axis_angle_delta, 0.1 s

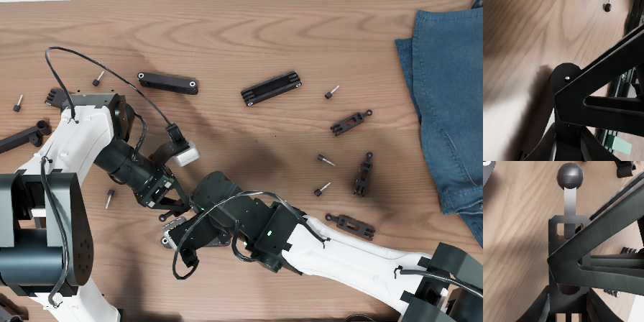R 249 110 109, 45 56 -70, 59 40 70, 21. L 239 136 106, -37 -64 -67, -61 -37 69, 13. Camera 30 19 907, 34 1 -94, -2 -100 -2

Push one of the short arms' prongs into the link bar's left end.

right position: 0.0 0.0 0.0; gripper: 4.0
left position: -0.1 0.0 0.1; gripper: 0.5
